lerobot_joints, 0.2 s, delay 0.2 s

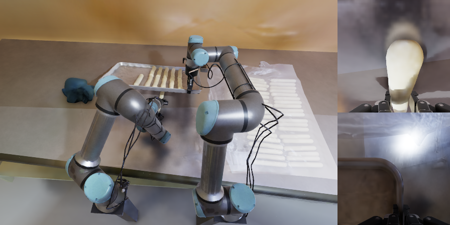R joints 98 -61 68 -80 -87 -80, 589 -81 213, -29 1 -96, -95 4 30, 9. L joints 54 -48 119 -209 -69 -19, 667 102 18, 76 -12 -64, 15 99 0, 31. Camera -181 15 1080, 57 2 -82, 6 -100 2
{"right_j1.pos": 97.9, "right_j2.pos": -60.9, "right_j3.pos": 68.0, "right_j4.pos": -80.2, "right_j5.pos": -87.1, "right_j6.pos": -80.3, "right_grip.pos": 10, "left_j1.pos": 53.5, "left_j2.pos": -47.5, "left_j3.pos": 119.3, "left_j4.pos": -208.7, "left_j5.pos": -68.9, "left_j6.pos": -18.7, "left_grip.pos": 35}

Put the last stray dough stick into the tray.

{"right_j1.pos": 97.9, "right_j2.pos": -60.9, "right_j3.pos": 67.9, "right_j4.pos": -80.2, "right_j5.pos": -87.1, "right_j6.pos": -80.3, "right_grip.pos": 0, "left_j1.pos": 52.1, "left_j2.pos": -50.6, "left_j3.pos": 123.5, "left_j4.pos": -209.5, "left_j5.pos": -67.9, "left_j6.pos": -19.7, "left_grip.pos": 35}
